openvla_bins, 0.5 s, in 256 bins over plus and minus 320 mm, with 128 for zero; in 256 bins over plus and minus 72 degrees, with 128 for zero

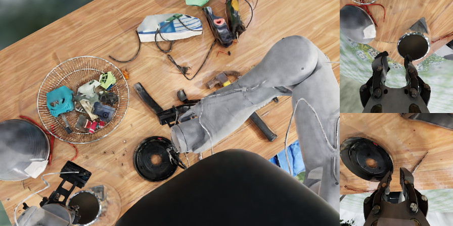R 36 119 1033, -11 24 96, 92 -36 19, 22. L -284 249 805, -18 7 98, 86 50 12, 41. Camera 1089, 0 -28 -96

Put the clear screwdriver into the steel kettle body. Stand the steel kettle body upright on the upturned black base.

152 151 123 162 144 157 59 128 128 128 128 128 128 85
